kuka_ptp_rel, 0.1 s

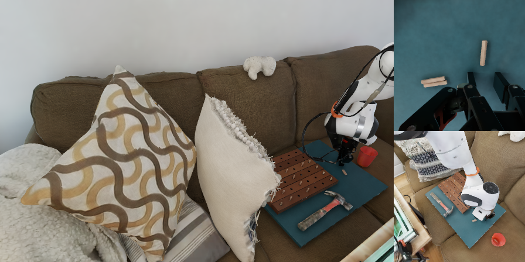R joints -15 71 -14 -98 34 165 72, 466 -325 60, -5 -7 -100, 81 -59 0, 30. Camera 1 733 880, 70 -37 -60, -43 -90 5

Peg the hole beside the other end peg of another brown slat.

PTP_REL {A1 4.73, A2 1.94, A3 -3.36, A4 0.83, A5 -0.73, A6 -2.07, A7 4.35}
GRIP(29.9)
